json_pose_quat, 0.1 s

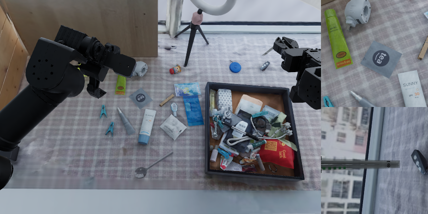R 718 -446 204, 88 -7 -47, 1 99 -13, 12. L 574 152 199, 32 -6 -95, -87 38 -32, 108. Camera 155 3 863, 42 -2 -91, -1 -100 2
{"right": {"position": [0.718, -0.446, 0.204], "rotation": [0.514, -0.027, 0.856, -0.058], "gripper": 0.012}, "left": {"position": [0.574, 0.152, 0.199], "rotation": [0.115, -0.546, 0.822, -0.116], "gripper": 0.108}}

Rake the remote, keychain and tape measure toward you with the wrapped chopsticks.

{"right": {"position": [0.716, -0.450, 0.205], "rotation": [0.513, -0.027, 0.856, -0.062], "gripper": 0.000}, "left": {"rotation": [0.115, -0.547, 0.821, -0.115]}}
